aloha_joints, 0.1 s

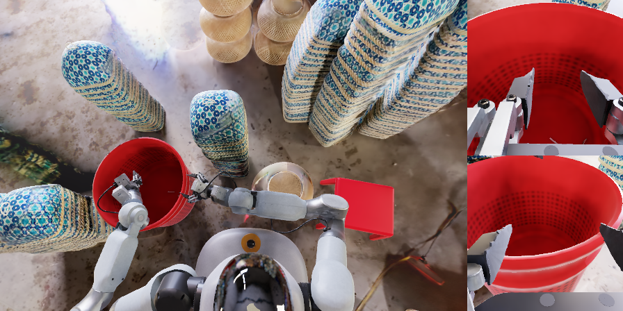R joints -10 73 -51 108 54 -28 13, 354 309 481, 27 89 -37, 96 -28 1, 82. L joints 113 -31 -72 -124 -95 19 -52, 393 574 464, 64 47 -61, 59 -81 0, 44. Camera 177 12 1507, 29 7 -95, 4 -100 -6
[1.976, -0.533, -1.257, -2.171, -1.665, 0.333, -0.910, 0.47, -0.179, 1.283, -0.897, 1.880, 0.936, -0.497, 0.231, 0.89]

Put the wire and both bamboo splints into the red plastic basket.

[1.976, -0.533, -1.257, -2.171, -1.665, 0.333, -0.910, 0.49, -0.156, 1.255, -0.917, 1.913, 0.976, -0.475, 0.261, 1.00]
